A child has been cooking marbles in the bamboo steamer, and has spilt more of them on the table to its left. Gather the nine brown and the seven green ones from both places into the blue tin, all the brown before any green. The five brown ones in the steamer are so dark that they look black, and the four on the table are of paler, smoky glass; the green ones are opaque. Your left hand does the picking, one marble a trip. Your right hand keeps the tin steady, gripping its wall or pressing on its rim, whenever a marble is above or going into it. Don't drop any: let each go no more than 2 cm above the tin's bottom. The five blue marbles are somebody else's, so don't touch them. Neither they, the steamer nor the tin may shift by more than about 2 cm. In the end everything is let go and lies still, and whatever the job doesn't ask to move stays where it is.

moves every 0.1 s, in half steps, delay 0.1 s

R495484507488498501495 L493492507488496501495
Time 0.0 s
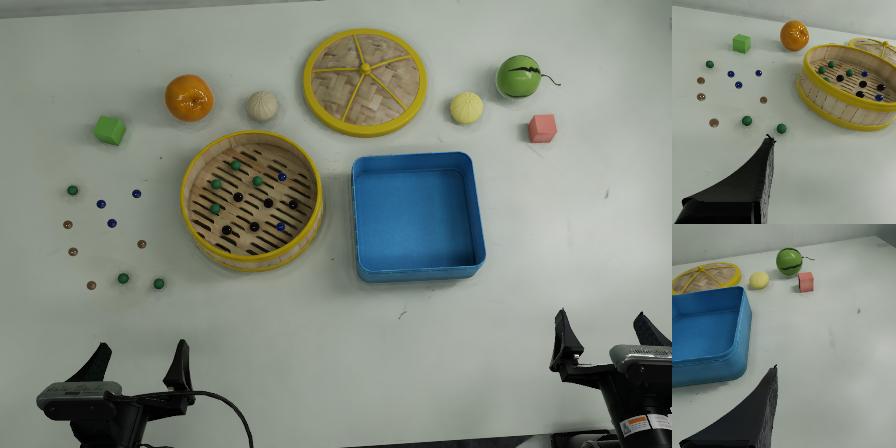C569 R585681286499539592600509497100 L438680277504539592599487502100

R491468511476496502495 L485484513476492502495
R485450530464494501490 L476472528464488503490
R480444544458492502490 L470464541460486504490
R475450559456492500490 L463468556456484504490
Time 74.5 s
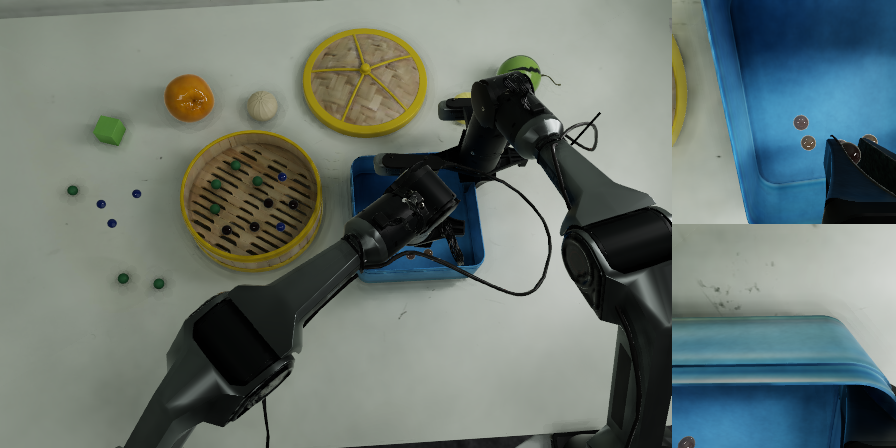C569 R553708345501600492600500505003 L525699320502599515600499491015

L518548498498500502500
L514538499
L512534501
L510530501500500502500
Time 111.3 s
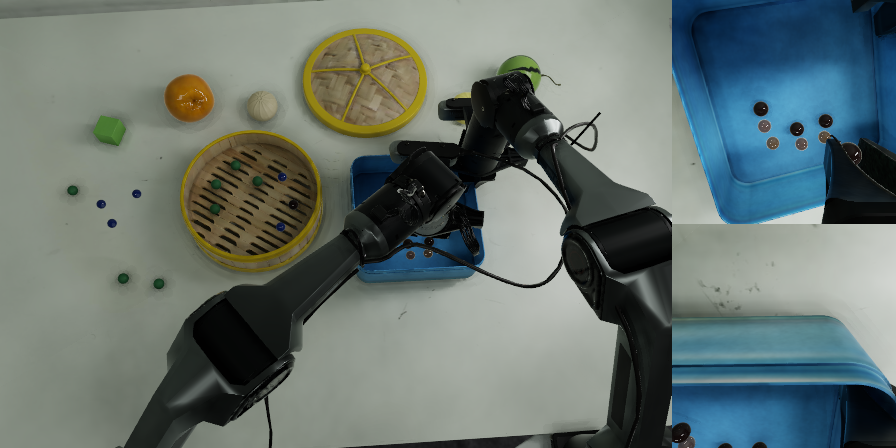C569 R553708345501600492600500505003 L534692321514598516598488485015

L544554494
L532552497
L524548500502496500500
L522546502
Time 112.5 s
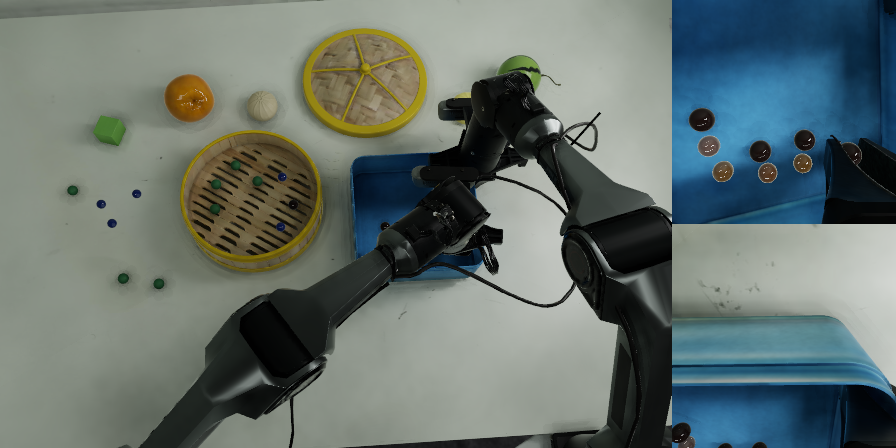C569 R553708345501600492600500505003 L542706320515598516599487488015

L505532493498500502514
L503528494498500502507
L503524494
L504520496
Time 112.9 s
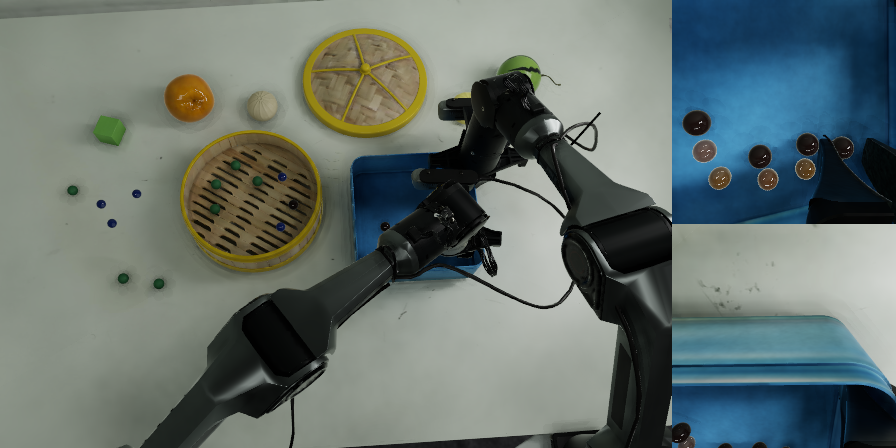C569 R553708345501600492600500505003 L542708319514598515599488489025

L504520496
L504518496
L502512498
L500506498
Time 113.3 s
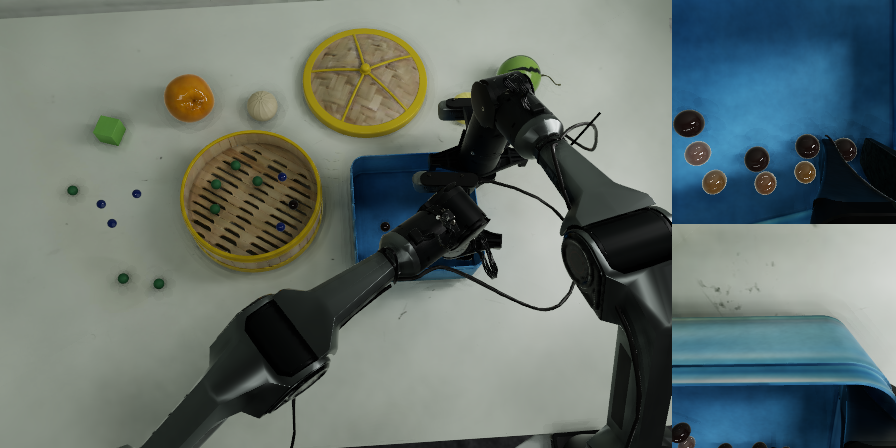C569 R553708345501600492600500505003 L543710319514598515599488489022

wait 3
L496480500
L492458501
L478436504502502500500
L465414509502504500500
L447408517502508500500
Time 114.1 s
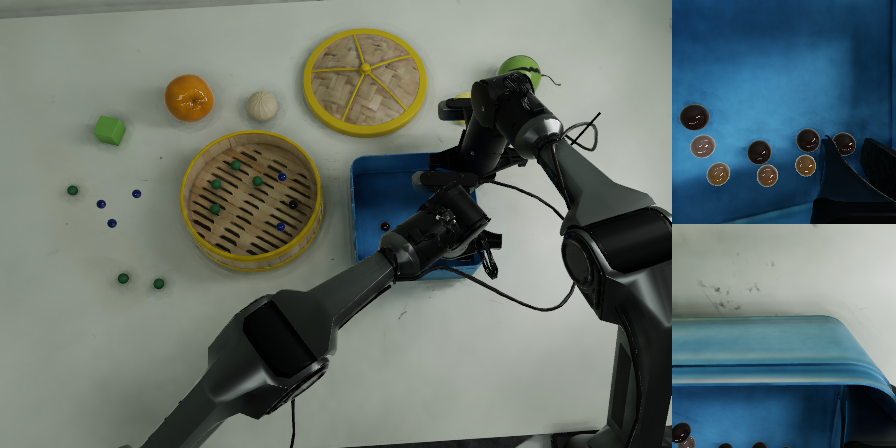C569 R553708345501600492600500505003 L542707318514598515599488488022

L432418520500510502500
L416436522496510502506
L409448518494512505506
L411454516494514503500
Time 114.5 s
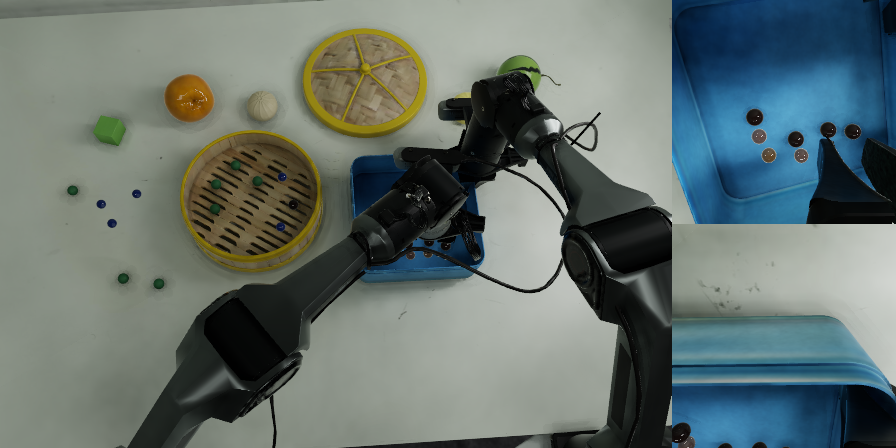C569 R553708345501600492600500505003 L534697322514598516598489484025

L413460516496516502500
L411464516496516502500
L411466516496516502500
L411470518496516502500
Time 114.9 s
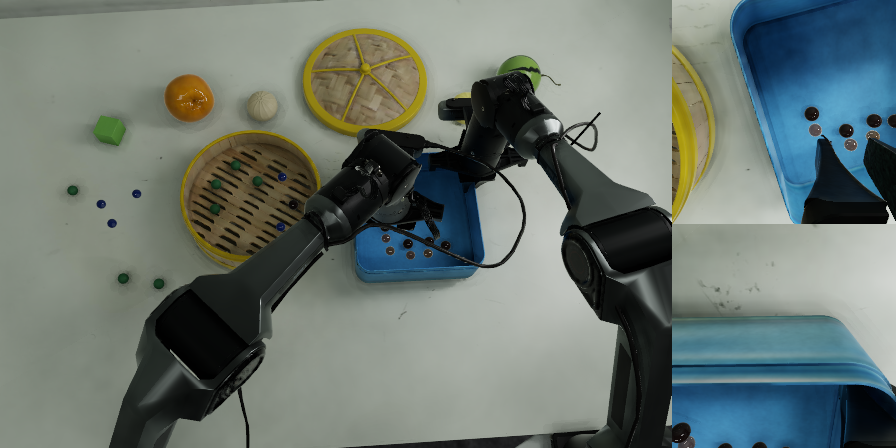C569 R553708345501600492600500505003 L518692325512598513597491476028

L411474518496516502500
L411476516496516502500
L411480514496516500500
L411480514496514500500
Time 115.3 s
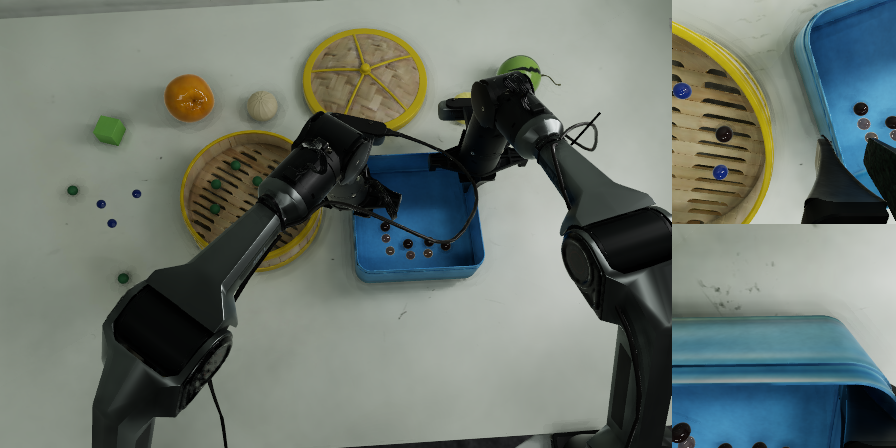C569 R553708345501600492600500505003 L506690329511599511595493469028

L413482514496514500500
L415486514496512500500
L425488513496510500500
L442488507498508500500
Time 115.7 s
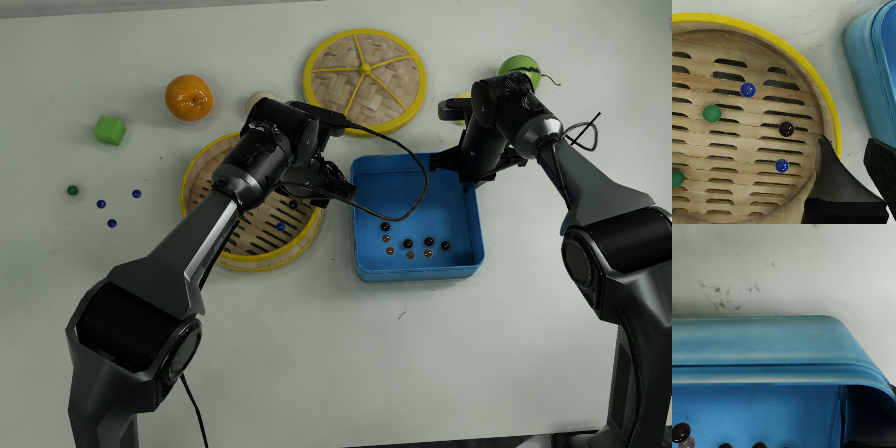C569 R553708345501600492600500505003 L490690332510599508593494463028

L462500501496506500500
L476510498496504498500
L486514497496504498500
L490516499
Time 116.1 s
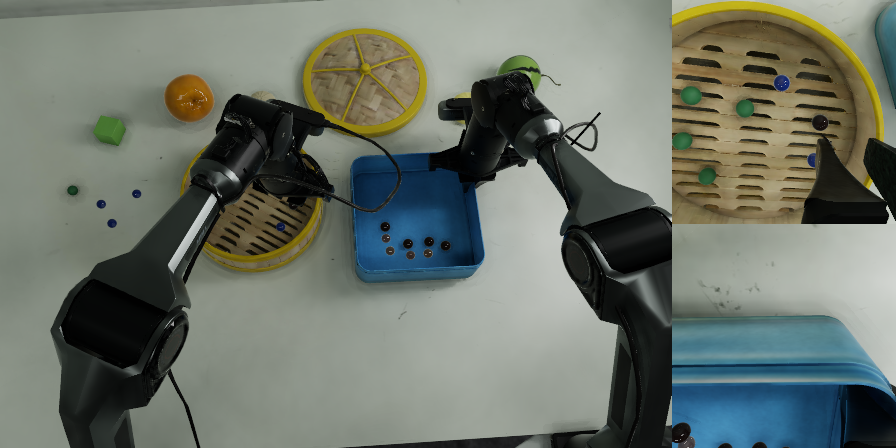C569 R553708345501600492600500505003 L483692333508599506592495460028

L492514503498502498500
L492514503
L494514503496500498500
L496514502
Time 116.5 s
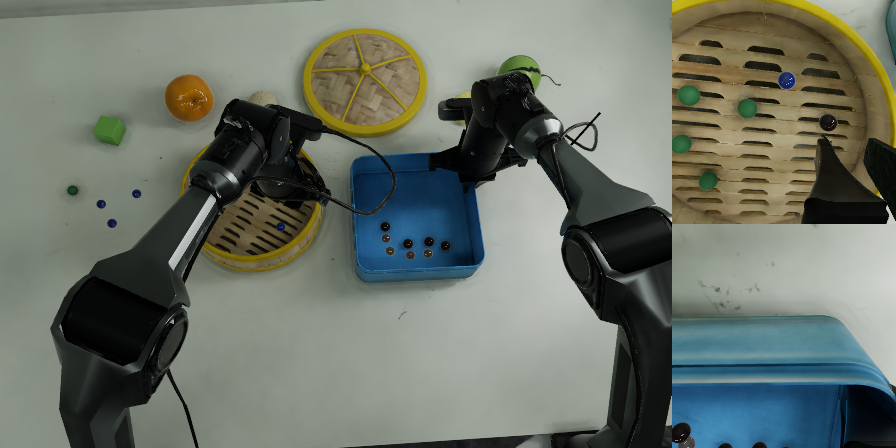C569 R553708345501600492600500505003 L482694333508600505591495459028

L498516502
L498510502
L498504502
hold
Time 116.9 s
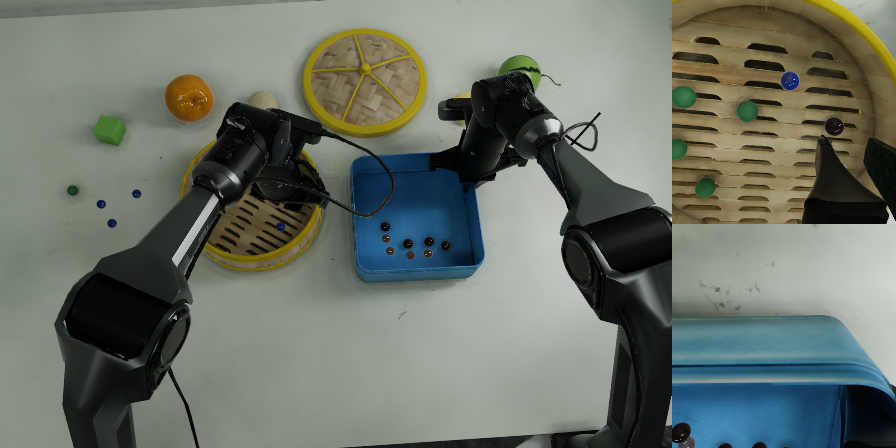C569 R553708345501600492600500505003 L482697333508600504591495459028

hold
hold
hold
hold
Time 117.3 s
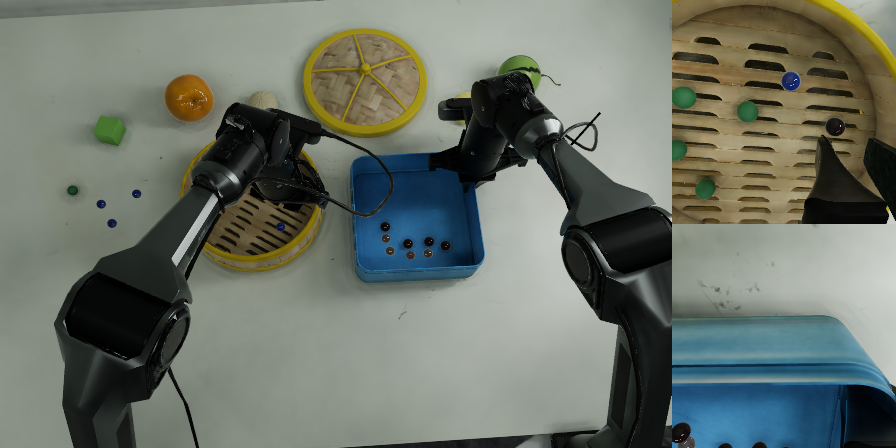C569 R553708345501600492600500505003 L482697333508600504591494459028

hold
hold
hold
hold
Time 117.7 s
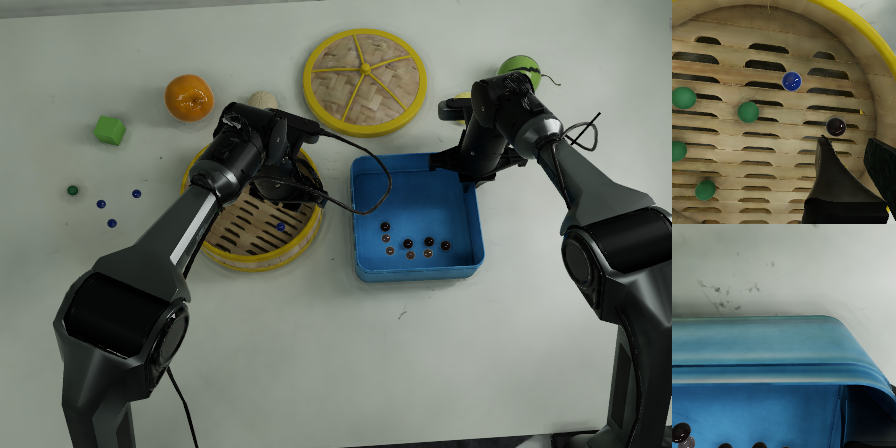C569 R553708345501600492600500505003 L482697333509600504591493459028

L502510504
L505520508
L505524510
L507520511
L507514511
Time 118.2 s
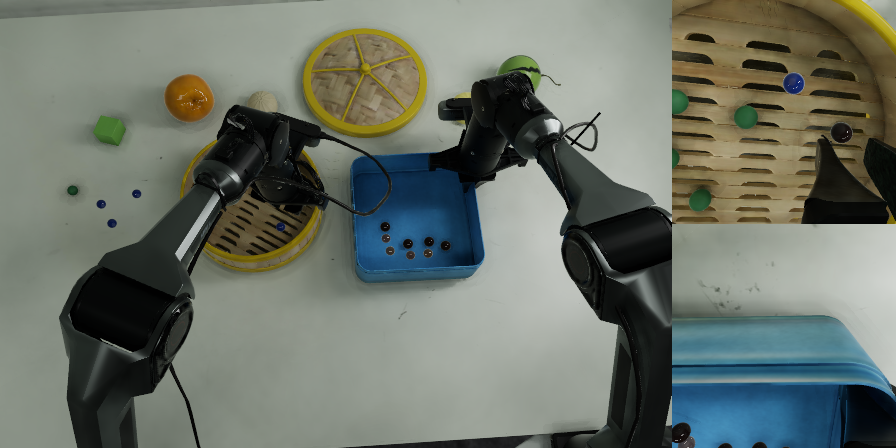C569 R553708345501600492600500505003 L482700333508600502591493460028

L507512509
L507512509
L507514507
L505514506
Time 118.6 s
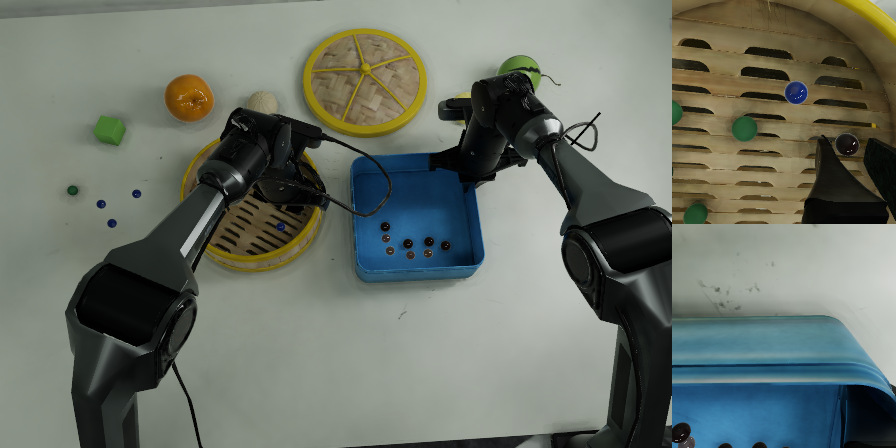C569 R553708345501600492600500505003 L482703334509600503591493460028

L504510504
L502506500
L502504498
L500504498
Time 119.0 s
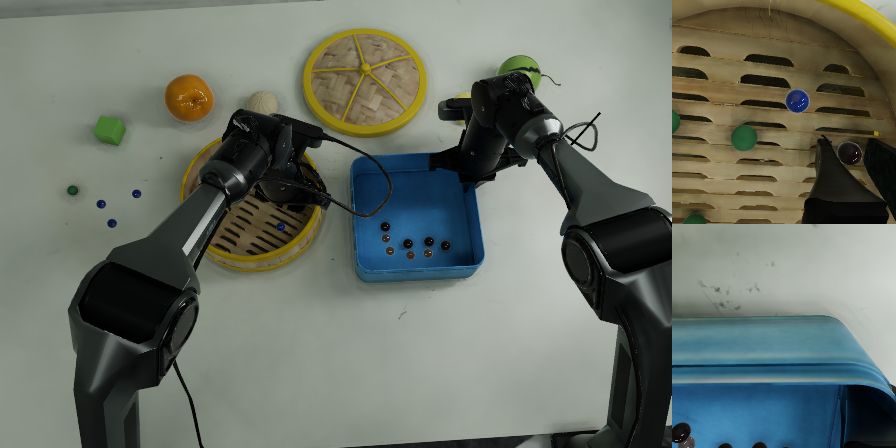C569 R553708345501600492600500505003 L482704335509600504591493460028

hold
L502504498
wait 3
L500500500498500500495
L500500500498500500495
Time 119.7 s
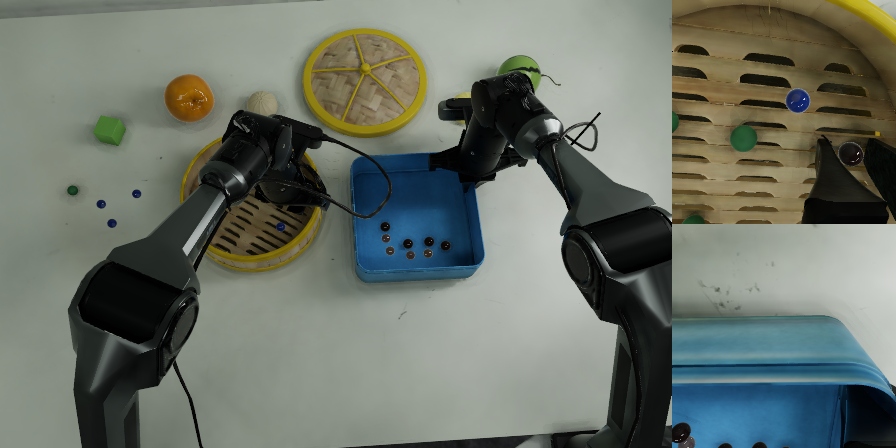C569 R553708345501600492600500505003 L482704335509600504591493460027

L500500500498500500490
L500500500498500500490
L500500500498500500490
L500500500498502500492
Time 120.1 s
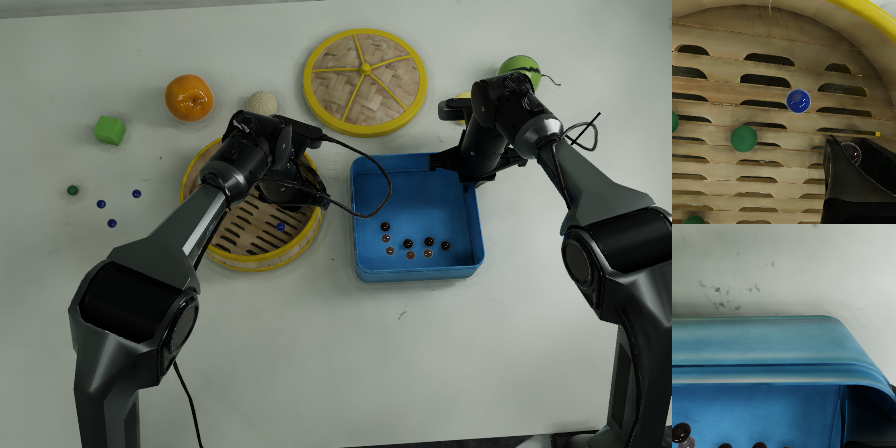C569 R553708345501600492600500505003 L482704335509600503591493460016

L500500500500500500493
L500500500500500500495
L500500500500500500505
L500480498
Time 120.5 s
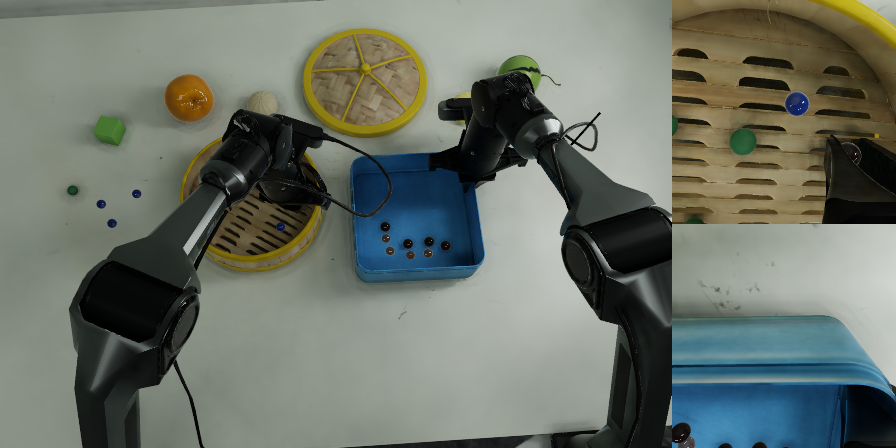C569 R553708345501600492600500505003 L483704335509600504591493459015

L500462500502500500500
L500426500506500499500
L500394502508500497500
L500408502510500497500
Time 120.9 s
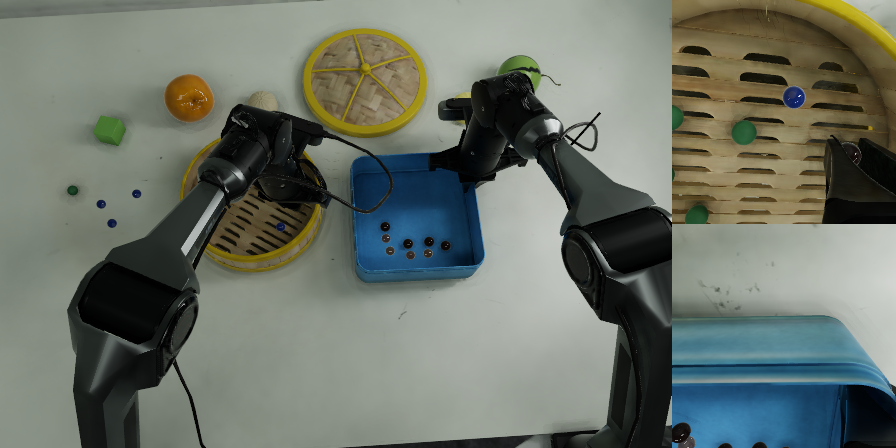C569 R553708345501600492600500505003 L483700335509600503591493459015

L500438502508500497500
L498472500
L498482500
L500484500
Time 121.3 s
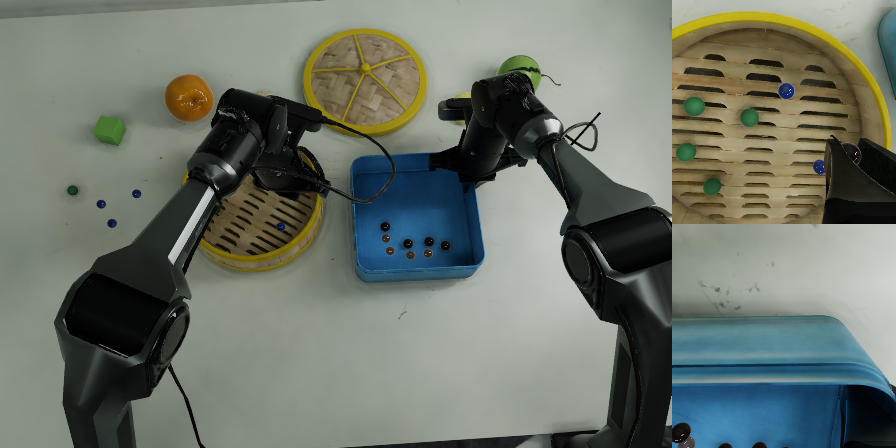C569 R553708345501600492600500505003 L483692335510599505591493458015

L498484500
L500486502
L500490500
L498494500
hold
